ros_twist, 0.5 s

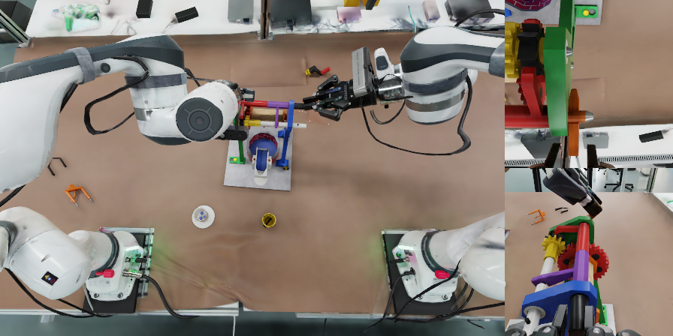R 391 -116 322, 9 87 -48, 100 -9 3, 16. L 427 98 340, 68 -6 -73, 8 100 0, 22. Camera -10 28 930, 33 2 -94, 0 -100 -3

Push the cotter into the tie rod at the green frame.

right_twist: {linear: {x: -0.001, y: -0.006, z: 0.000}, angular: {x: 0.00, y: 0.00, z: 0.00}}
right_gripper: {position: 0.000}
left_twist: {linear: {x: -0.017, y: 0.001, z: 0.056}, angular: {x: 0.00, y: 0.00, z: 0.00}}
left_gripper: {position: 0.021}
